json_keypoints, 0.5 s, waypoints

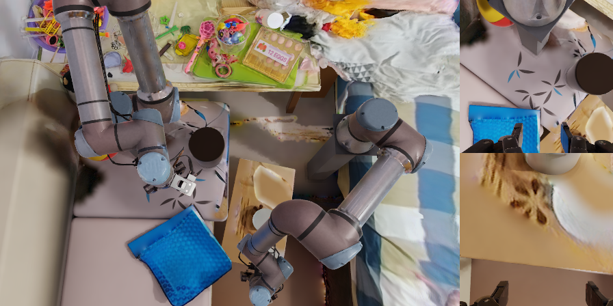R -526 -82 277, 21 -4 -98, -9 -100 2, 88. L -216 247 822, 8 4 -100, 59 -81 1, 48. Camera -435 43 2004, 26 1 -97, 2 -100 0
{"right": {"points": [-551.4, -77.8, 394.7, -521.2, -28.9, 276.4, -530.7, -136.0, 278.6]}, "left": {"points": [-225.3, 242.0, 941.5, -195.7, 219.5, 822.5, -236.0, 274.4, 821.5]}}

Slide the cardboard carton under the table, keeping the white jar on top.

{"right": {"points": [-549.5, -56.2, 376.8, -514.8, -8.6, 259.2, -535.3, -114.3, 259.7]}, "left": {"points": [-225.3, 241.9, 941.6, -195.6, 219.3, 822.5, -236.2, 274.6, 821.6]}}
